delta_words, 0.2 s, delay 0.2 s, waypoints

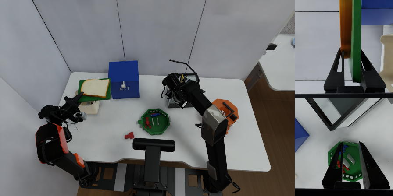R 148 761 495, 2 88 47, 77 29 -57, 25. L -320 728 498, 55 0 83, 1 100 0, 18. Camera 933, 0 84 55, 100 0 0

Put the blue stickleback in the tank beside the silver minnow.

R left 34 down 35 near 11 tipnear 6 cw 13 tipleft 8 close 1 L right 0 tipnear 1 close 18
